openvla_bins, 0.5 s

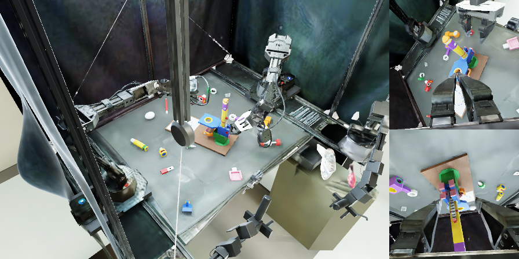R 180 -1 1226, -38 43 82, -74 38 -55, 60. L 13 -114 1140, 74 18 65, 1 96 -28, 0. Camera 1017, 0 -71 -71

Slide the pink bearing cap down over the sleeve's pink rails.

131 158 104 75 176 132 254 128 128 128 128 128 128 0
